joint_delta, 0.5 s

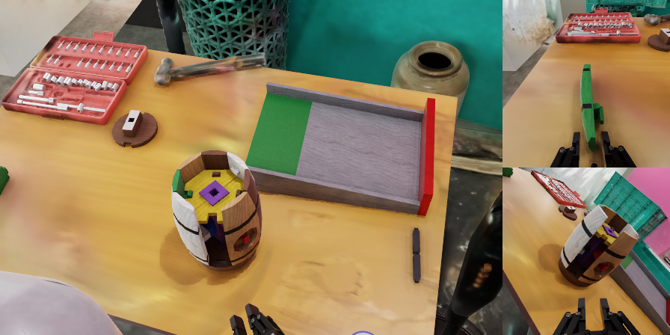R joints 17 59 -104 -117 2 7 -65, 245 -102 105, 87 42 -25, 49 -68 55, 18. L joints -37 68 120 -92 -63 -56 46, 343 410 20, 94 5 -35, 4 -100 -2, 26. Camera 12 -202 725, 60 17 -78, 19 -98 -8

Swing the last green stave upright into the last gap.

R500500500500500500500499 L499496499510492496488474
